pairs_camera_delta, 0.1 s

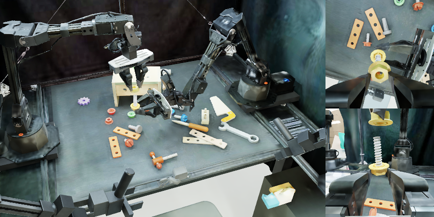R -99 1 1110, -87 15 -46, -47 -54 70, 25. L -94 -71 1054, 1 79 61, 77 -39 50, 24. Camera 831, 0 -79 -61

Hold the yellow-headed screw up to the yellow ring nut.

R: position x=+2 y=+2 z=+0 rotation rx=+0.0 ry=-0.1 rz=+0.0 grip=-5 | L: position x=+4 y=+5 z=-1 rotation rx=+0.6 ry=-0.6 rz=+1.5 grip=-5
